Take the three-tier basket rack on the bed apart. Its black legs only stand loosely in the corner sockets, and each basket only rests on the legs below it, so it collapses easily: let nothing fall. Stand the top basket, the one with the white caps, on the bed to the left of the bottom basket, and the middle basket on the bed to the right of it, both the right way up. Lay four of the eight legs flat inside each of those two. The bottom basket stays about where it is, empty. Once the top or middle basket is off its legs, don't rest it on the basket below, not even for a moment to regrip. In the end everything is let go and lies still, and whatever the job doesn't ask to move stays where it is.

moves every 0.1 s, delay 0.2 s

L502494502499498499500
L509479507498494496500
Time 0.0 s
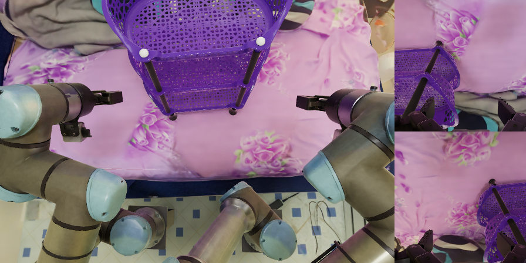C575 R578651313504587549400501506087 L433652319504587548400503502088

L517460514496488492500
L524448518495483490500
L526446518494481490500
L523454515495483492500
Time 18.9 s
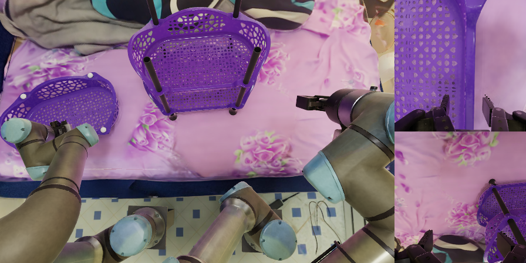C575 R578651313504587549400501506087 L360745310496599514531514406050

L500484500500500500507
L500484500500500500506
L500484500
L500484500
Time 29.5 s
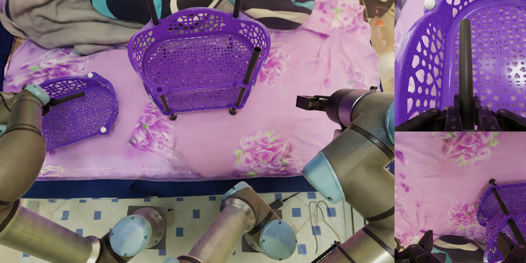C575 R578651313504587549400501506087 L336745353532589534531524408020

hold
L500506500
L500512500
L500518500
L501518500
L501518500
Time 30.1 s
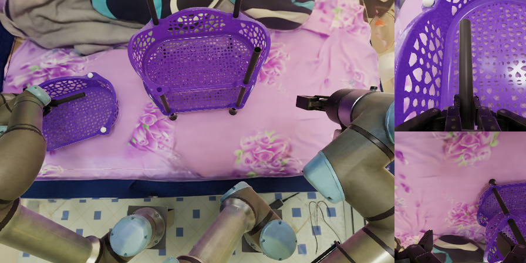C575 R578651313504587549400501506087 L336747353532588534530524408020

L501517500
L500518500
L500517500
L500511500
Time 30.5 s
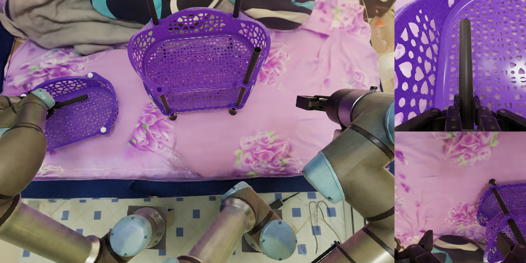C575 R578651313504587549400501506087 L336753353532588534530524408020

L501505500
L501502500500500500514
L501502500500500500514
L500501500500500500514
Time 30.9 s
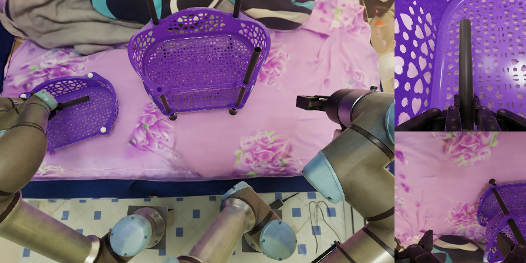C575 R578651313504587549400501506087 L336757353532588534530524408020

L501501500500500500506
hold
L501500500
L500494500500500500511
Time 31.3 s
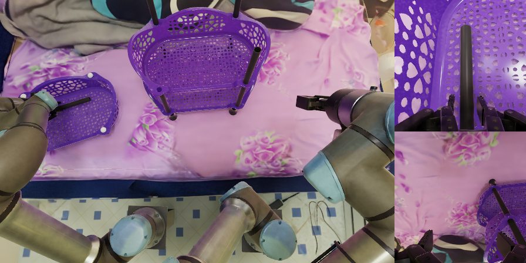C575 R578651313504587549400501506087 L336757353532588534530524408034

L500488500500500500511
L500482501500500500510
L500481501
L500482501
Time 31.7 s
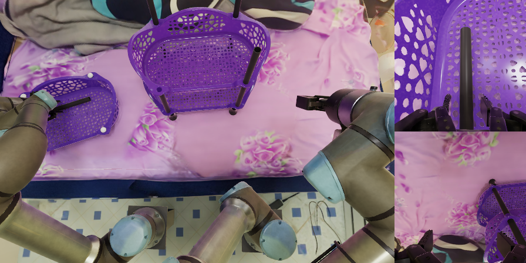C575 R578651313504587549400501506087 L336755353532588534531524408045

L500482501
L500482501
L500482501
L500482501500500500512
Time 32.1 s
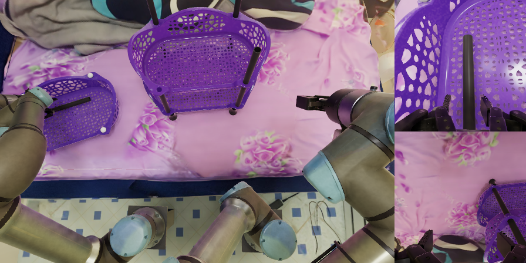C575 R578651313504587549400501506087 L336749353532588534531524408045

L500482501500500500512
L500482501500500501510
L500482500
L500482501
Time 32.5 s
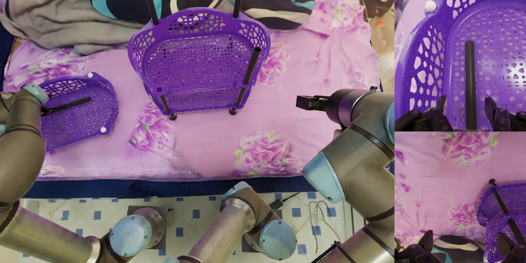C575 R578651313504587549400501506087 L336743353532589534531524408056

L500482501
L500482501
L500482501
L500488501
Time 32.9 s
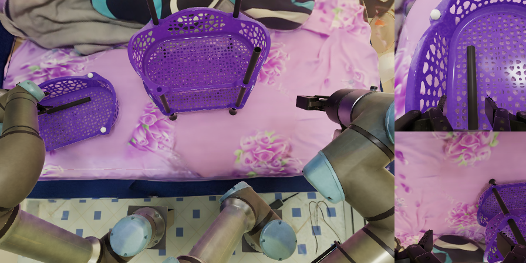C575 R578651313504587549400501506087 L336737353532589534530524408056

L500494501
hold
hold
hold
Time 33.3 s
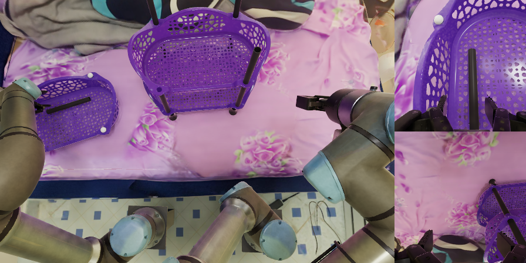C575 R578651313504587549400501506087 L336733353531589534530524408056

L502497503501502501500
L510492513503507504500
L522484527506515509500
L535475541510522515500
L548468551513529520500
L561460558516534523500
L574452563518538526500
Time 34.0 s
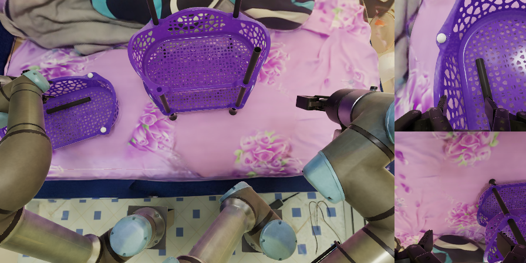C575 R578651313504587549400501506087 L345727364527590536508535407056

L586444563520540528500
L597438560522542530500
L604434554523543530500
L609431545524542530500
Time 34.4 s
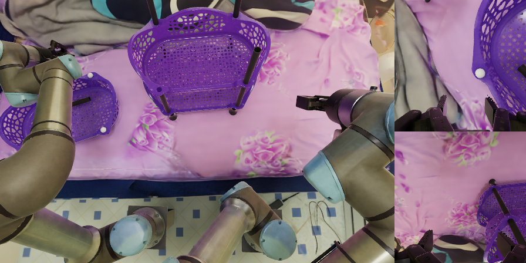C575 R578651313504587549400501506087 L373709386517587546452548427056

L611430535524539529500
L610430524525536527500
L604433514524532524500
L595438505522529522500
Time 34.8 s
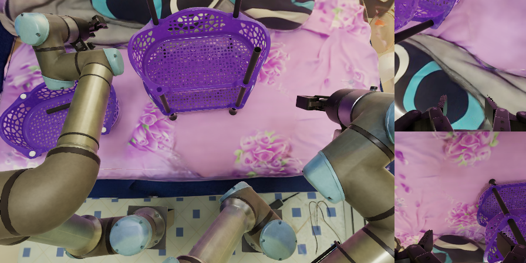C575 R578651313504587549400501506087 L412683402514576564409536478056

L583446499520524519500
L568455495517519515500
L550467494513513511500
L530479495508508507500
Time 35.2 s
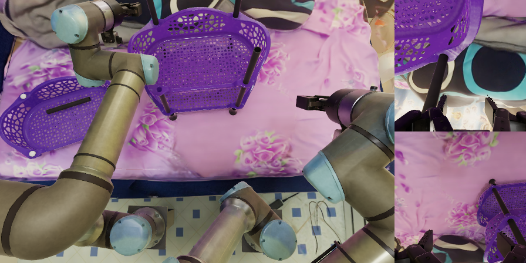C575 R578651313504587549400501506087 L446661404521560577402510519056

L512492498504504503500
L502499499
hold
hold
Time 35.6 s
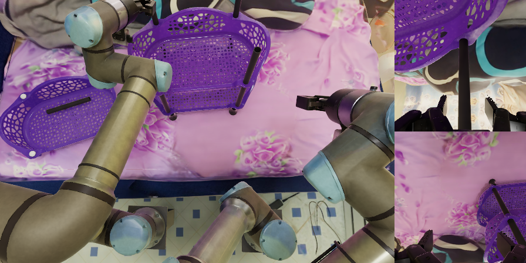C575 R578651313504587549400501506087 L457653403524554580404500529056

hold
hold
L501504505499500500482
L503507510499500500482
L504509514500500500484
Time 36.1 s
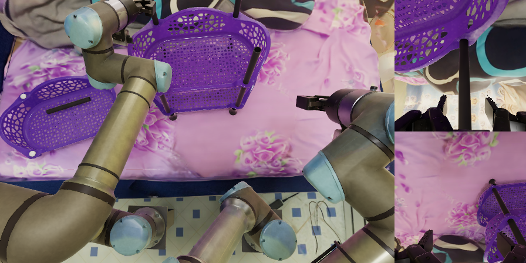C575 R578651313504587549400501506087 L457654403524554580404500529055

L504509514
L504509514
L505509515
L505509514
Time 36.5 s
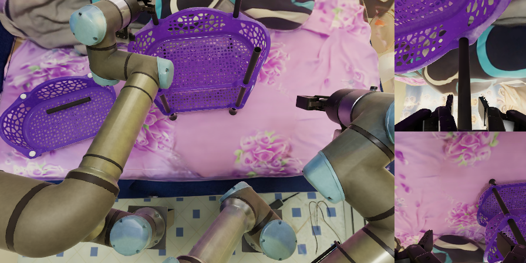C575 R578651313504587549400501506087 L458657407524554580404500529038

L504506510
L502503505500500500462
L501501502500500500462
L500501501500500500464
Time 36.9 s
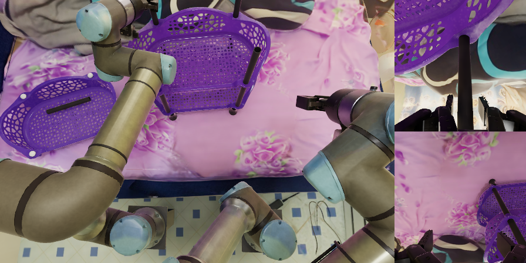C575 R578651313504587549400501506087 L459659411524554580404500529037

L500500500499500500480
L500500500499500500480
L500501500499500500480
hold
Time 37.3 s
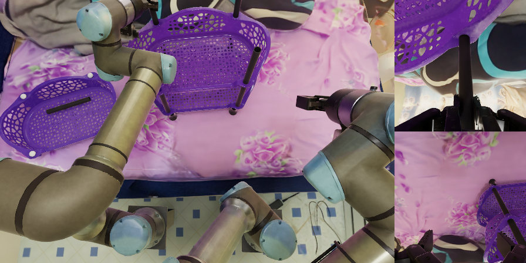C575 R578651313504587549400501506087 L459659411524554580404500529020

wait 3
L500494500
L500488500
L500483500
L500481500
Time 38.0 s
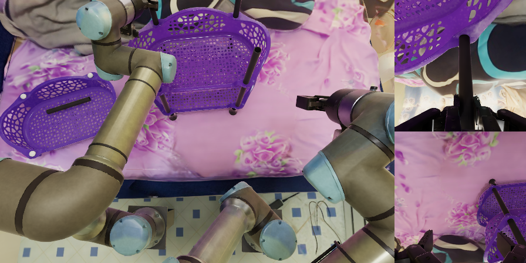C575 R578651313504587549400501506087 L459659411524555580404500529020

L500481500
L500480500
L500480499
L500480499
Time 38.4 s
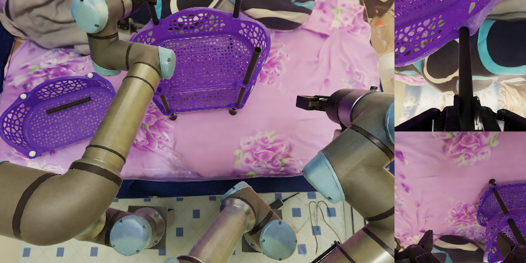C575 R578651313504587549400501506087 L459653412524555580404500529020

L500487499
L500493500
L500497500
L500497500
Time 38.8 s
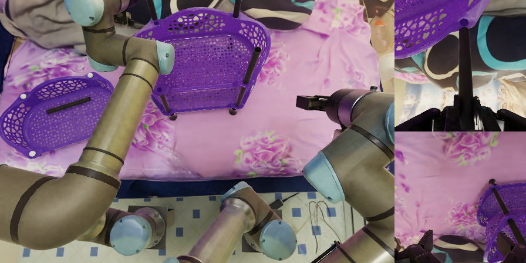C575 R578651313504587549400501506087 L459648411524555580404500529020

L500498500
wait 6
L498498501500499500490
L491496503498497498490
L480494507494495496490
L468492510490492494490
L460491511488490493490
L452488509486488492490
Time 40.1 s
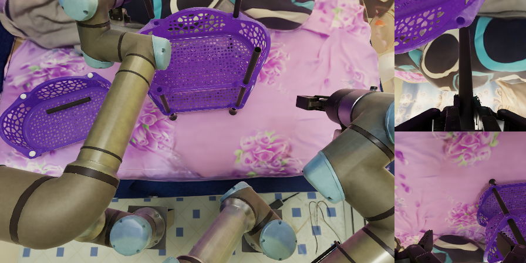C575 R578651313504587549400501506087 L454646413523558578403504525020

L447486505485487490490
L443484500484485489490
L443484495484484489490
L444484490484485489490
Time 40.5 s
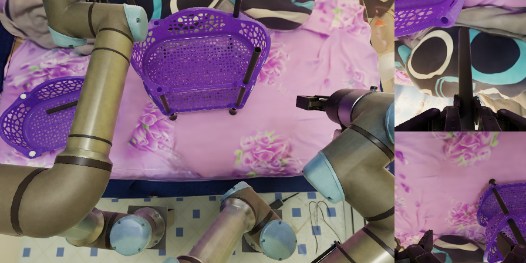C575 R578651313504587549400501506087 L437641415518569570402518508020

L448485486486485489490
L453487484487486490490
L461489484489488492490
L471491486492491494490
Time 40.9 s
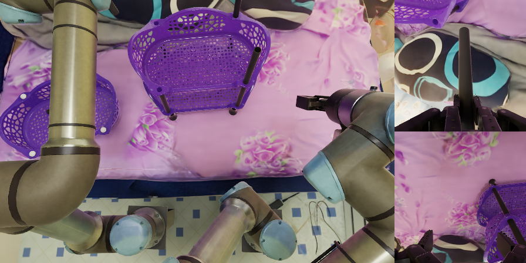C575 R578651313504587549400501506087 L417635411516579560406531484020

L483495491495494496490
L493499496498497498490
L498501500
L500502500
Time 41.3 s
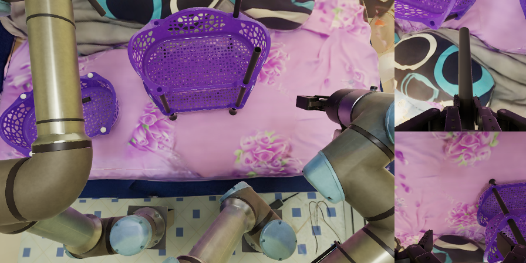C575 R578651313504587549400501506087 L407631407516583554411535471020

hold
hold
L492510500498498498490
L472539497492491494490
L442580490484481487490
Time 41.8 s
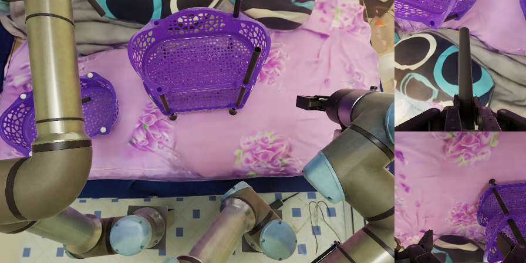C575 R578651313504587549400501506087 L407632407516583554411536471020

L416620476477471480490
L439586480484479485490
L433599466481474483490
L423618447477467478490
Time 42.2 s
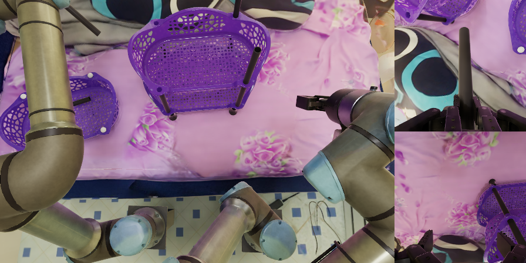C575 R578651313504587549400501506087 L386660402519589541428541444020

L431605450479470481490
L440601439480469480490
L443607423478465477490
L449594431481469480490
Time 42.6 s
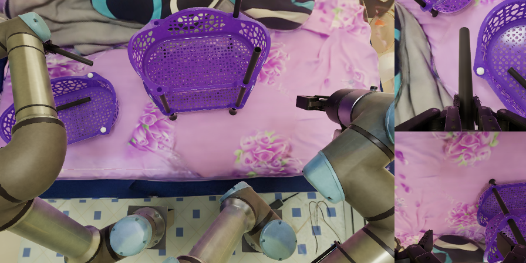C575 R578651313504587549400501506087 L362696386528592527463536414020

L465580433483472481490
L473574431483473482490
L471584416480468478490
L487551447487480486490
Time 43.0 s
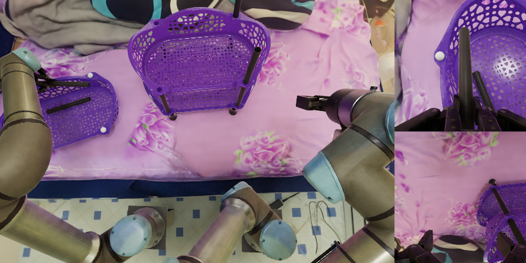C575 R578651313504587549400501506087 L345728360542589519507518402020

L496523476494491494490
L500507494
L500502499
hold
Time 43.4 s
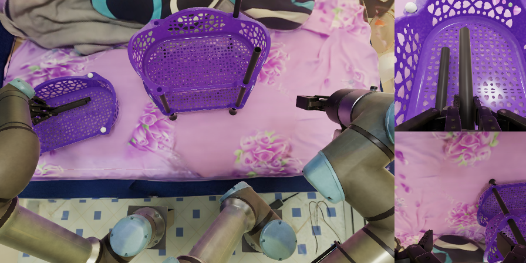C575 R578651313504587549400501506087 L340746342552584517531500405020

hold
L500507500
L501513500
L501518500
L501518500
L500518500
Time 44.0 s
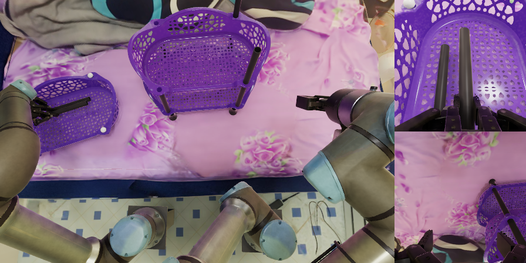C575 R578651313504587549400501506087 L340748342551584517531500405020

L500518500
L500518500
L500517500
L501511500
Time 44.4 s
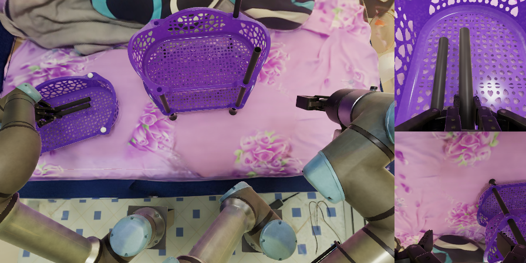C575 R578651313504587549400501506087 L340754342551584517531500405020

L501505500
L501502500500500499514
L500502500500500499513
L500501500500500500513
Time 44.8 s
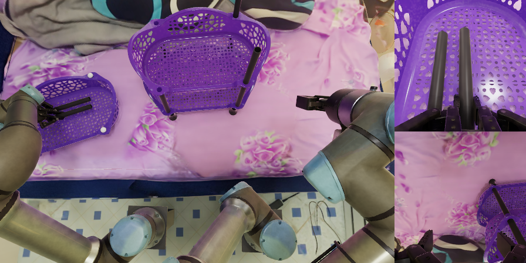C575 R578651313504587549400501506087 L340758342551584517531500405020

L500500500500500500505
hold
hold
L500493500500500500523
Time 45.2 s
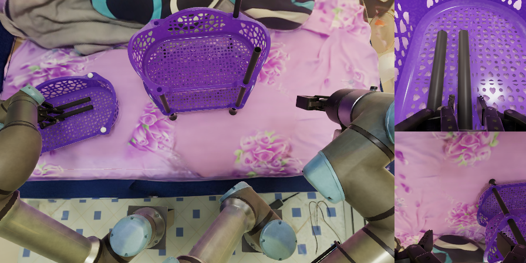C575 R578651313504587549400501506087 L340758342552584517531500405033

L500487500500500500523
L499482500500500500521
L499482501500500500509
L499482501
